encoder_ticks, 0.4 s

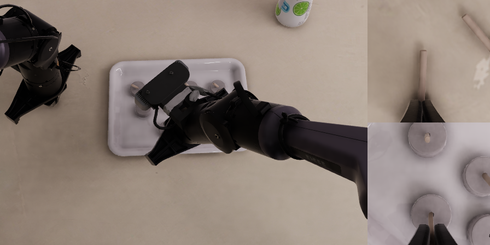R joints 47 115 -61 7 16 -8, 298 11 49, 32 34 -88, 73 -68 0, 3. L joints -19 115 -67 16 46 -86, 360 242 13, 9 14 -99, 85 -53 0, 2. Camera 6 -1 696, 42 -1 -91, 4 -100 3
2583,3357,1356,2129,2225,1961,3,1834,3355,1282,2235,2571,1072,2

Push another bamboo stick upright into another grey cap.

2584,3359,1359,2139,2220,1959,0,1836,3361,1277,2233,2579,1075,0
